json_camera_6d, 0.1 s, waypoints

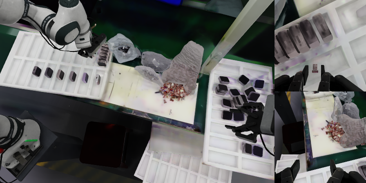R 356 105 652, -58 0 81, 43 -85 31, 66. L -253 -209 947, -1 35 94, -56 78 -29, 30. Camera 853, 0 -34 -94
{"right": {"position": [0.356, 0.105, 0.652], "rotation": [-0.692, -0.526, -0.495, 0.428, -0.851, 0.305], "gripper": 0.066}, "left": {"position": [-0.253, -0.209, 0.947], "rotation": [0.830, 0.525, -0.186, -0.557, 0.778, -0.291], "gripper": 0.030}}

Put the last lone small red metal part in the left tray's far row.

{"right": {"position": [0.356, 0.105, 0.651], "rotation": [-0.693, -0.521, -0.498, 0.424, -0.854, 0.302], "gripper": 0.066}, "left": {"position": [-0.253, -0.223, 0.910], "rotation": [0.832, 0.524, -0.185, -0.555, 0.783, -0.280], "gripper": 0.030}}
